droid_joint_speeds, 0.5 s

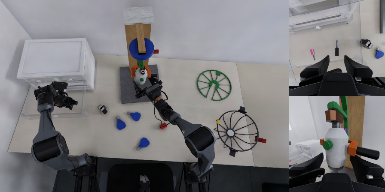R joints 29 109 -56 -3 -52 9, 428 22 244, 79 62 5, 62 -78 -11, 80. L joints 21 91 -68 -4 65 31, 295 419 162, 13 0 -99, -7 -100 -1, 43. Camera -6 -3 1088, 37 0 -93, 6 -100 2

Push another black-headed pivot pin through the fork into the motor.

[0.00, 0.00, 0.00, 0.01, 0.00, -0.01, 0.84, 0.00, 0.00, 0.00, 0.00, 0.00, 0.00, 0.57]
